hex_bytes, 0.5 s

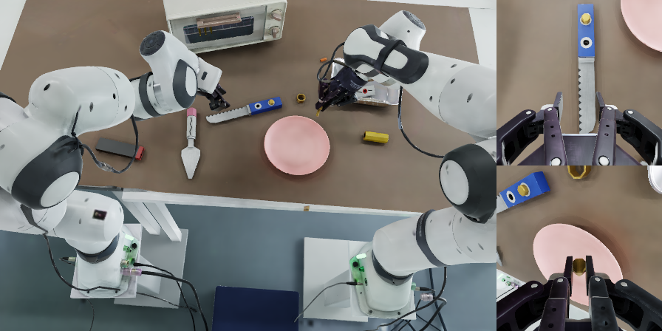R 234 1015 612, -48 87 -14, 88 47 -9, 15. L -53 1031 642, 43 89 13, 27 1 -96, 43. Camera 1111, 2 92 38, 100 -2 0

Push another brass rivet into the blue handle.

89E60E8DA8CE97D3FAFFF7FB8057F4800800800803
